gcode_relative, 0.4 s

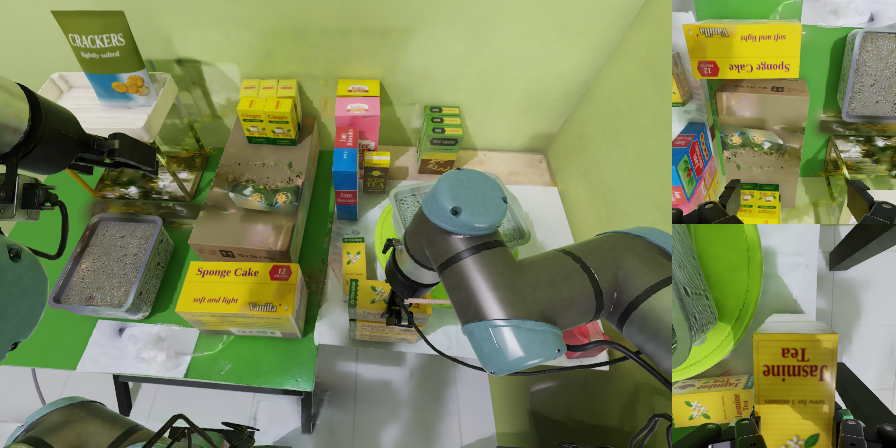R 286 -19 181, 1 17 -99, -100 5 0, 50. L 375 360 419, 45 0 -89, 0 100 0, 87. Camera 73 37 771, 53 6 -85, 5 -100 -4

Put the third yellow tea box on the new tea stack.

T1 G91 G1 X0.5 Y-0.2 Z-8.1 A0.0 B0.0 C0.0 S49.8
